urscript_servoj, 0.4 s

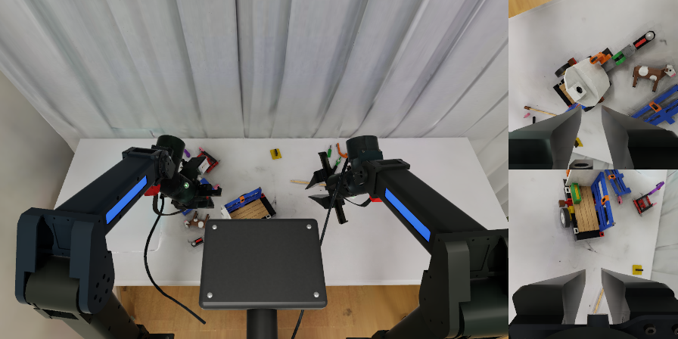R joints 4 101 65 -35 -31 77, 364 -125 186, 24 51 -82, 86 27 42, 19. L joints -7 105 70 -50 25 2, 330 138 163, 4 -43 -90, 17 89 -41, 22. Camera 21 13 852, 52 1 -85, 2 -100 0
servoj([0.0769, 1.7624, 1.1269, -0.6120, -0.5413, 1.3517]) # right
rq_move(198) # right
servoj([-0.1291, 1.8307, 1.2150, -0.8749, 0.4370, 0.0405]) # left
rq_move(190) # left

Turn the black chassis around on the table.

servoj([-0.1841, 1.3868, 0.7715, -0.3354, -0.4269, 1.2596]) # right
rq_move(196) # right
servoj([-0.2655, 2.1125, 1.6844, -1.2660, 0.2558, -0.6139]) # left
